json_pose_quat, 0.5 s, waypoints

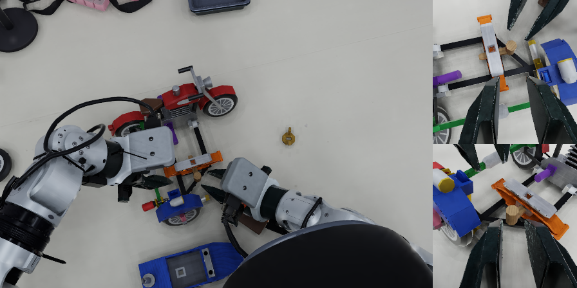R 243 14 49, 62 65 -44, 74 -67 5, 19. L 267 76 74, -11 -60 -79, -98 18 0, 24. Camera 76 54 684, 33 -10 -94, -28 -96 0
{"right": {"position": [0.243, 0.014, 0.049], "rotation": [0.198, -0.769, -0.356, -0.493], "gripper": 0.019}, "left": {"position": [0.267, 0.076, 0.074], "rotation": [0.248, 0.607, -0.726, 0.207], "gripper": 0.024}}

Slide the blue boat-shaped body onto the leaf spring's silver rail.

{"right": {"position": [0.236, 0.006, 0.054], "rotation": [0.201, -0.771, -0.354, -0.490]}, "left": {"position": [0.267, 0.076, 0.075]}}
